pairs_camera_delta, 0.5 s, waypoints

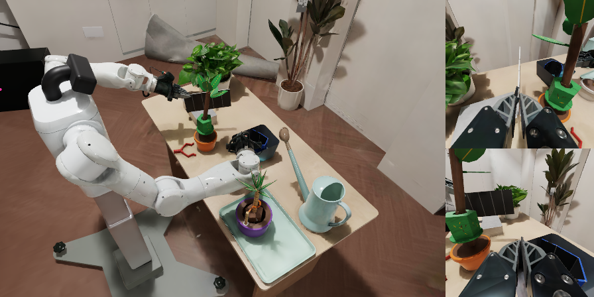R 83 -56 1304, -7 -55 83, 100 -5 5, 0. L -164 -247 1395, 88 25 40, 10 73 -67, 3. Camera 1082, 0 -67 -74

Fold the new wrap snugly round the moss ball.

R: position x=+0 y=+0 z=+0 rotation rx=+0.1 ry=+0.0 rz=+0.0 | L: position x=+4 y=-4 z=+1 rotation rx=+0.5 ry=-1.1 rz=+3.2 grip=-3
